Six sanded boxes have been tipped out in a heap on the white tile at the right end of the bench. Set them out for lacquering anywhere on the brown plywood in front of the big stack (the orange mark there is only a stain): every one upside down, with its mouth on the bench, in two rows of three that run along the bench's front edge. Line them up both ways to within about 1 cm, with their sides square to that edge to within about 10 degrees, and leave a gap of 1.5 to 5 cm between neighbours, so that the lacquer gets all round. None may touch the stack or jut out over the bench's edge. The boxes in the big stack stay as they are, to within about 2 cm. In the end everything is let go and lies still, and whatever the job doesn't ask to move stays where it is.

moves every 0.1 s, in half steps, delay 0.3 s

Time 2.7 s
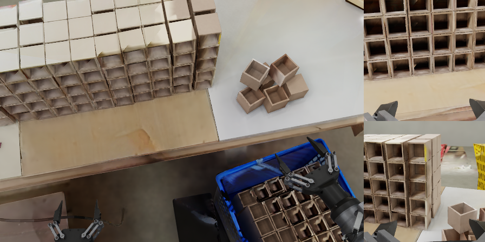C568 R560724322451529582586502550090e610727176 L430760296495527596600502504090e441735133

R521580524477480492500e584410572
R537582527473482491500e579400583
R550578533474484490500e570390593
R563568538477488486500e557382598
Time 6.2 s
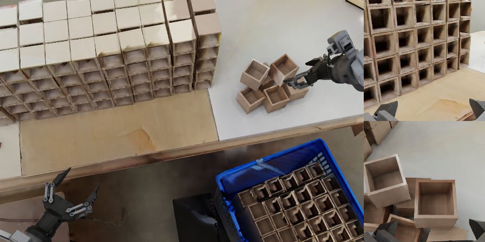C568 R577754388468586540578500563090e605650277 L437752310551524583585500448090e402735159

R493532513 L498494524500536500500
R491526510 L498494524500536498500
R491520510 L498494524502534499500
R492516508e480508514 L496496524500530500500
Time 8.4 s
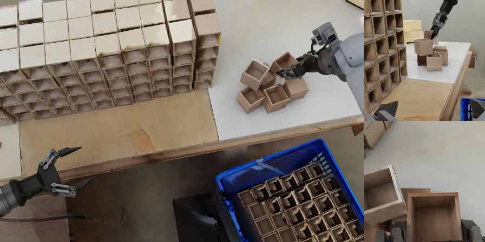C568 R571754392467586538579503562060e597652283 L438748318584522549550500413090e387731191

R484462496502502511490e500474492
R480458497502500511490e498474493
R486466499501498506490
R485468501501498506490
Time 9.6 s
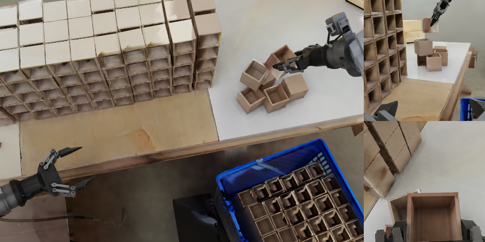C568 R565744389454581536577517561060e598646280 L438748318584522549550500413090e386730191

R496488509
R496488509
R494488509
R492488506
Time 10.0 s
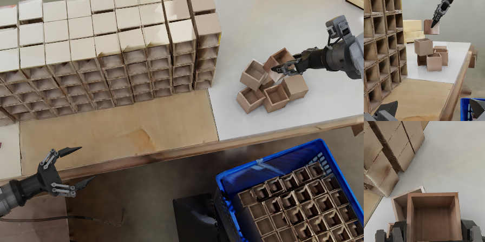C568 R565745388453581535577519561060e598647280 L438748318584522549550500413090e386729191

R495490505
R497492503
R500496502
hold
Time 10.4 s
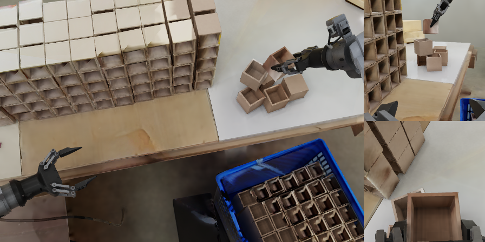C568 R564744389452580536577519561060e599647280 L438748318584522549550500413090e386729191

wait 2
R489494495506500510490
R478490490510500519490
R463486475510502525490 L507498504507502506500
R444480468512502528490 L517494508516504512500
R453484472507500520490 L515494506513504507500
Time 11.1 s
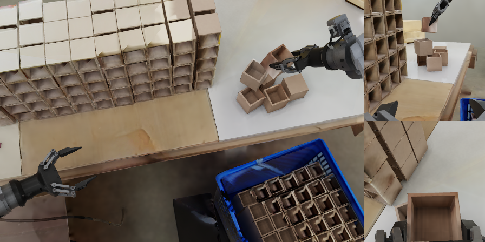C568 R562742389447575539576521562060e601646278 L438748318584522549550500413090e385729191

R452488470506498518490 L524490510513504507500
R443482470509500521490 L533490518516504512500
R439484463509500523490 L538484520518506511500
R435486462508500525490 L546482521518508511500
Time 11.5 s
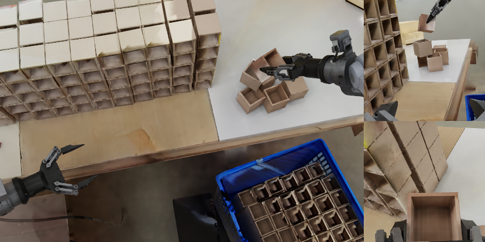C568 R553738384437563545572528563060e609647272 L441748320584523549548512413090e386729193

R433486461508500525490 L551480527520508513500
R438492460507500522490 L553476527520506513500
R437496462509500523490 L553478527520506513500
R435498462509500523490 L557478528521508513500
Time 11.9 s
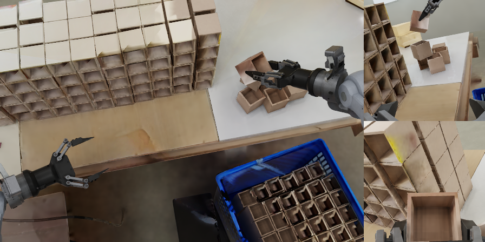C568 R540734378428547550568535565060e615650268 L449745325584525549542528414090e388731197

R438502460507498522490 L553478527520508511500
R438502460509500523490 L553478527520508511500
R436506460509500523490 L555478530521506513500
R436510460507500522490 L553476527520506513500
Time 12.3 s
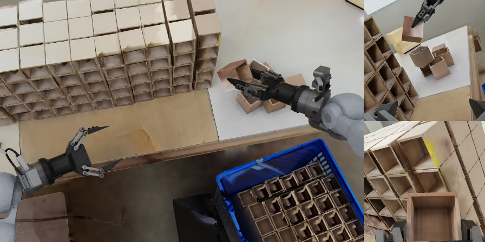C568 R527731372421531553562540568060e617654267 L459741331583526549535544417090e390732204

R435510462509500523490 L554478525520508513500
R434512459509498523490 L555478530521508513500
R438516460507498520490 L555480528520506513500
R444514466507500522490 L557482530521506513500
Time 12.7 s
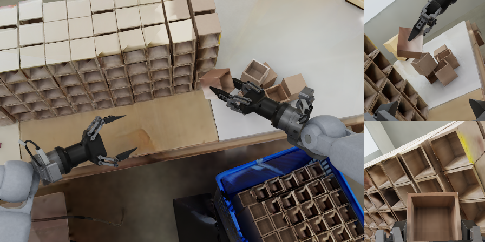C568 R515731366418513556556544571060e616661270 L469737337583527549526559423090e393733211

R446514468508500525490 L562482532523508514500
R459516474508500518490e484564515 L554486525518508511500
R471514483508500518490e488564507 L549492526518506512500
R480508491509502523490 L552498533523506516500
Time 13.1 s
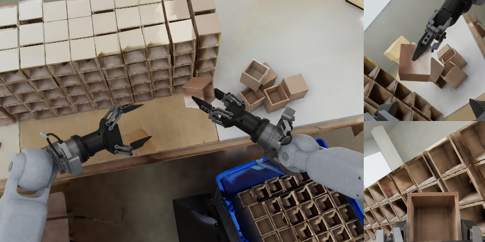C568 R503732359418495556548547574060e612671274 L480733343582528550516573433090e397734219

R487512493505500512490 L557504530516506510500
R497510497 L551512529507504506500
L543516525
L540514522
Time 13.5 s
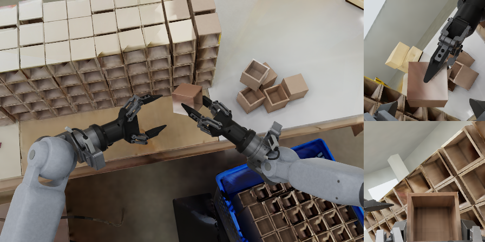C568 R498734356419482556542549577060e608681277 L490732349582528550506582443090e402734227

L531514518
L525510516
L520508513
L518506511
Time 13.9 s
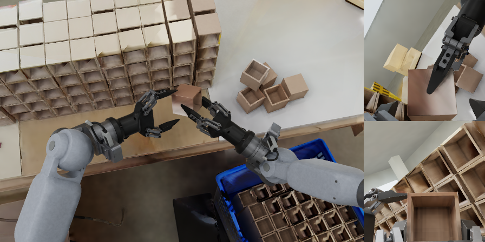C568 R499734356419482556542548577060e608682277 L498735353582529550505583444090e407735232

L511504507498500500460
L503502503498500500460
L500502502500498500465
L502502500500500500484
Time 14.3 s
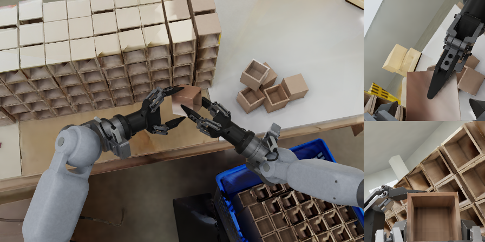C568 R499734356419482556542548577060e608682277 L501736355582529549505583444080e410735234

L502502500500500500485
L500502500500500500485
L500502500500500500485
R500498500498500500521
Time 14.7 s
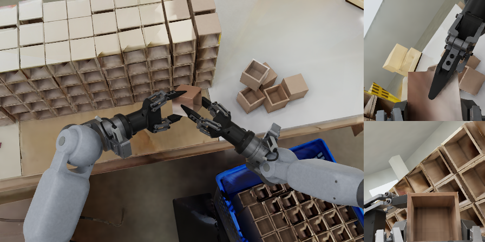C568 R499735356419482556542548577060e608682277 L501736356582529550505583444060e410735234

R500500500498500500521
R500500498500500500517
R502504499500500500505
hold
hold
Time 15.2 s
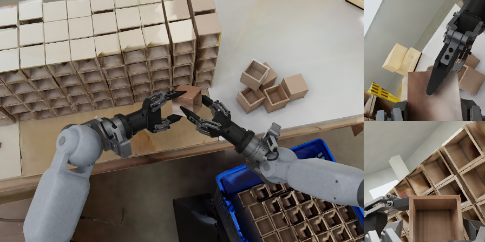C568 R499734356419482556542548577079e608682277 L501736356582529550505583444060e410735234

hold
R519504488
R539510474
R556516466499502498500
R560516465498502493500
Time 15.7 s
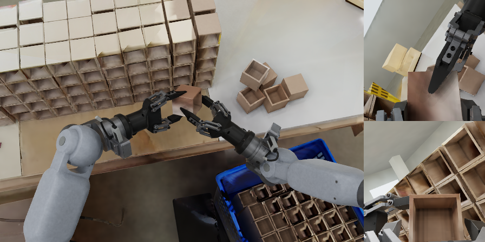C568 R500734355419482556542548577080e610681275 L501736356582529550505583444060e410735234

R552510471498502493500
R554508490498504491506 L496502501502500507490
R561512502498506489506 L491504502505500514490
R572512509497508487505 L489504503504500515490
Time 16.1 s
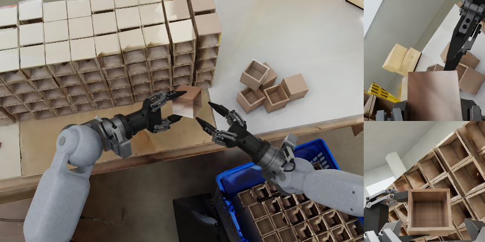C568 R512737349419486557545548575080e616679269 L501736356582529550505583444060e410735235

R546508505498504491500 L491500504503500511490
R543506508498504491500 L483506504505500514490
R554510513497504487500 L473514508507500520490
R573512520497508485500 L467514509509500523490
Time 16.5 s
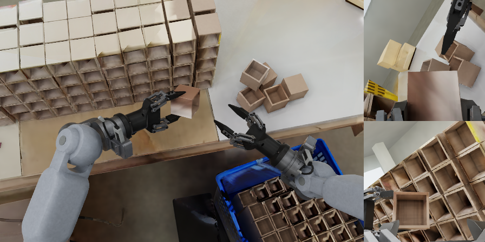C568 R524740350421493561552545573086e622675263 L499737356579534550498584446060e408733235

R544504513500506492500 L483506504505500514490
R542506512499506487500e520494470 L471514508505500520490
R554510515496508481500e526488459 L454524513511500531490
R563502519497512479500 L447522516514500536490
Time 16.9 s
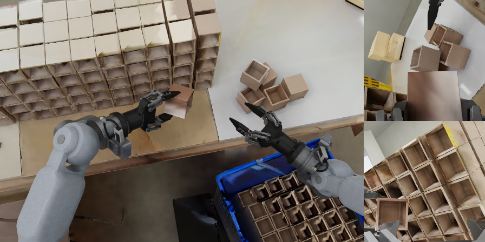C568 R535742353423500564558542570086e626672257 L495740357575541552488586450060e406731236

R548502514497510479500 L456520512514500536490
R545504511496510481500 L465516508512500536490
R545504511496510481500 L467514509512500536490
R545504511497510479500 L471510509514500536490
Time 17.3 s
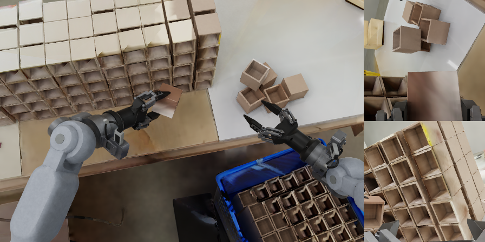C568 R546745356429514569569534564086e630669250 L485745360563553556467584457060e402727237

R542504512497510479500 L471512508514500536490
R536502511496508481500 L472512506512500536490
R531502508496508481500 L469512507512500536490
R527500507497510479500 L471510509514500536490
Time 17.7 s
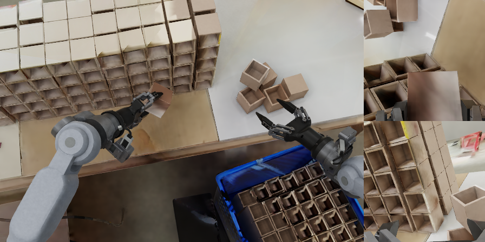C568 R556747359438527573578524557086e633667243 L479749362548562562446576465060e400724238

R519500505497510479500 L471512508512500536490
R516498504496510481500 L472512506512500536490
R517500504495508480500 L471510508512500536490
R517498506497508479500 L476512507512500536490
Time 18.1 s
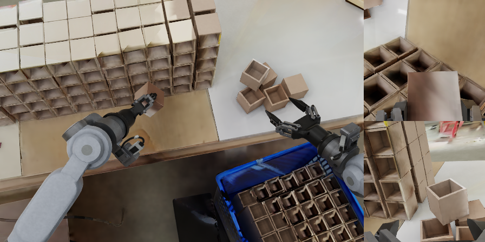C568 R563749360449539576585513551086e635666238 L473752364530567568427562471060e399721240

R517494508499510479500 L478510507512500536490
R503494503498504489500 L486508505512502534490
R496492501 L486506505512502534490e510502509
R498496501 L487506503512500536490e514504510
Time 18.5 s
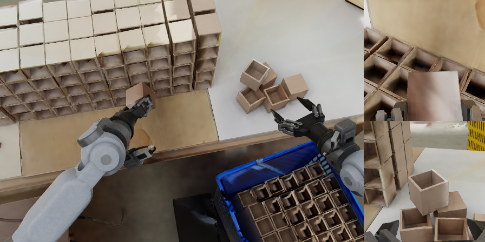C568 R568750361462549578590500544086e636666236 L467755365512566574413543475060e399720242

R500496502 L492510500512500536490
R500496502 L494510501512502536490
R498496501 L489508503512500536490
L489510503511500531490
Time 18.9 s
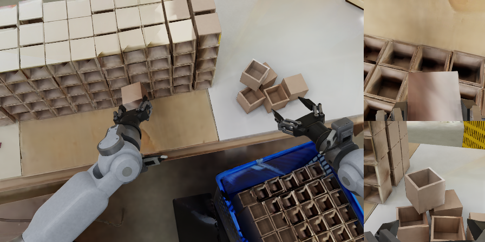C568 R567750361462550578590500544086e636666236 L463756366496560580405522479060e401720244

L493514502508500525490
L496512501505500514490
L498512501
L496512501
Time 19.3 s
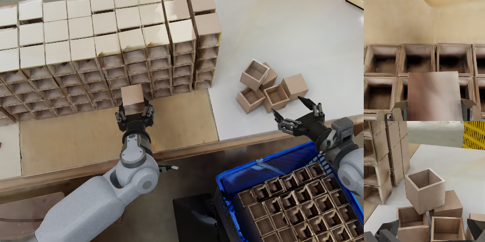C568 R567749361462550578590500544086e636666236 L462758367484552584402501480060e403720246

L496510501
L498504500
hold
hold
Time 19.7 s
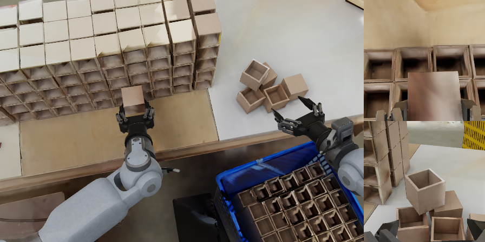C568 R567749361462550578590500544086e636666236 L462760367483551585402500481060e404720246

R495504511500488500500 L498518501
R490508524500476500500 L498538501
R495518548500474498500 L499554498
R493526562499472498500 L499552498
R497524555499478498500 L498538500
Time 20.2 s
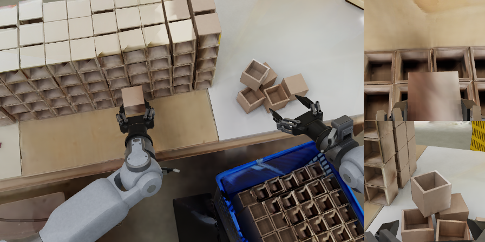C568 R565749363454549574585501552086e634665241 L462763367483550585402500481060e404721246

R499524557501480496500 L496532499
R487528561499474498500 L498528500
R488524559499476498500 L498528500
R493522554500476498500 L498526500502498500506
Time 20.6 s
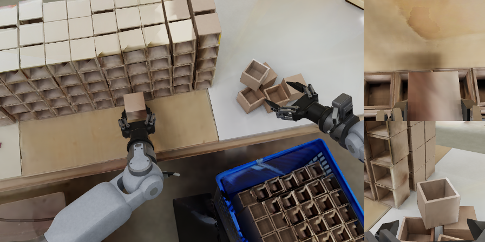C568 R561753373441549564574500568086e626663256 L462771367483550585402500481060e406723245

R489528547500472498500 L498524500
R483528543501484496500 L500526498
R483528537 L498520500
R478524522 L498510500500500500527
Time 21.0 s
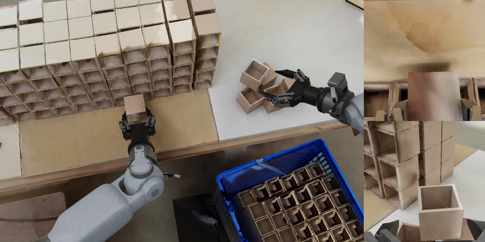C568 R555757383428549549557501582086e615667271 L462776367483550585402500480060e407725244

R475522517 L498506500498500500527
R482516514 L498504500498500500519
R485514511 L498502500500500500505
R494506507500500500460
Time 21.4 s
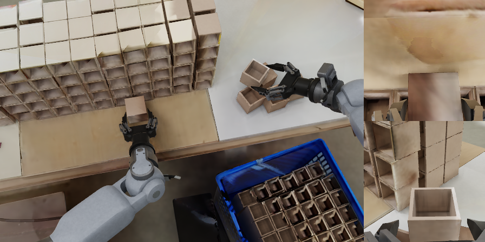C568 R551762389429550549556500583086e607672278 L462778367483550585402500480082e407726244

R499504504500500500460
R501502502500500500469
R500502500500500500485
R500502498500500500485
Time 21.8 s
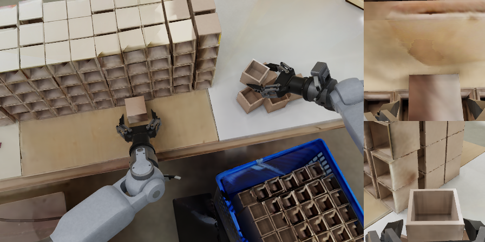C568 R549763390429550549556500583060e605673280 L462778367483550585402500480086e407726244

R500502498500500500485
L500482492
L502462484
L507440479
L509426480
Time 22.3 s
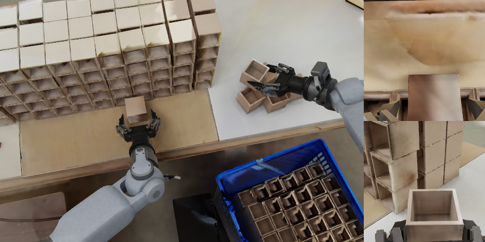C568 R549763390428550549556500583060e605674280 L461778366482550585402500480086e407725243

L511432482
R500482500e500480502 L511426478
R500462500e505466497 L511418472
R500434502 L510422478
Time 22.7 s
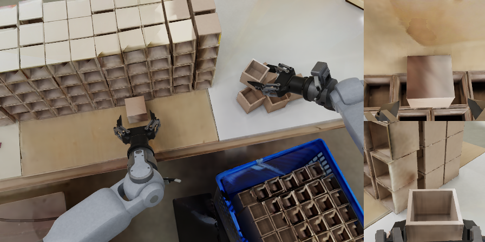C568 R549763390428550549556500583060e605672280 L462766361482550585402500480086e403723243

R500422502 L510438484e497500497
R498440501 L504466491e501506496
R496466501 L505488497
R499484498
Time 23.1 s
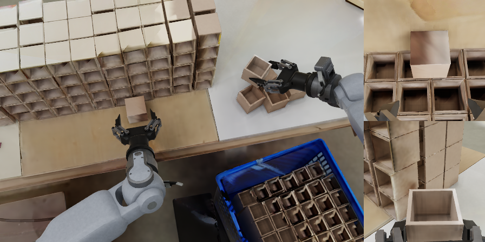C568 R550753390429550549557500582060e607667279 L463753357482550585402500480086e401721243

R500484500
R500482502
R500484502
R500488502
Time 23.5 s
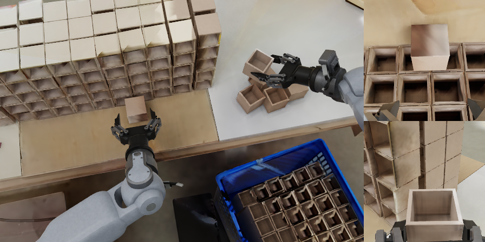C568 R549748390429550549556500583060e608663277 L464752356483550585402500480086e401722242

R498496500
hold
hold
hold
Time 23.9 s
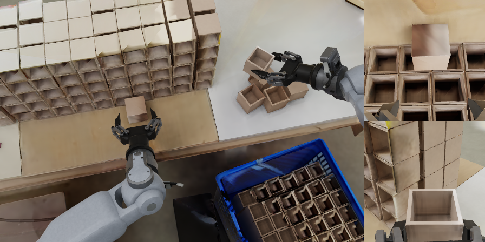C568 R549746390429550549557500583060e609662277 L464752356483550585402500480086e401722242

hold
R495496495489502503490 L509498498505508497500
R487496487478502507490 L519494496510516492500
R470492478473502508490 L536494488513522489500
R458490469469502509490 L555492485513526487500
R448488461469502511490 L566492481513524487500
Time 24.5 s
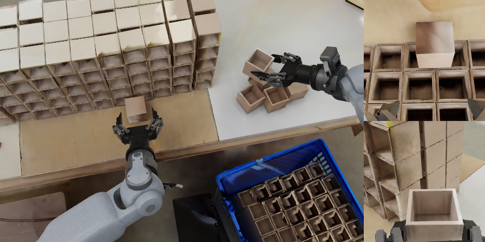C568 R549747388428553545557508582060e608661277 L466751356489547588401504486086e399722240

R444488458471502509490 L568488482513522487500
R455490464478500507490 L556494483511518490500
R455490464478500507490 L551492486511518490500
R450490459473502508490 L561490484511522488500
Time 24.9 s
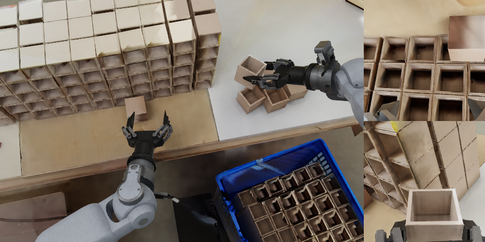C568 R541746381426557535558530575060e607659277 L479748354509537592401514504086e395722236

R453490466480500507490 L551492486509518490500
R457490467480500507490 L553494486511518490500
R456492463473502508490 L563490486513520489500
R458492469478500505490 L550498487508516492500
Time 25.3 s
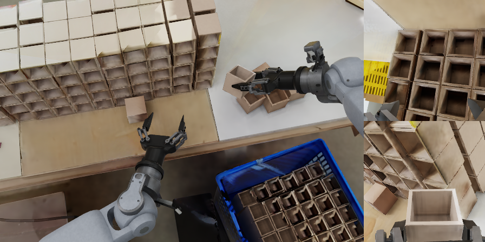C568 R532745373423559526557545569060e607657277 L490746351524529593404521519086e395723234

R463492475478500505490 L555494493511518490500e513516497
R465492473473502508490 L566490498513522489500e519520498
R472492481480502507490 L552498498508516492500
R480496487482502506490e471484518 L540496512511516490500
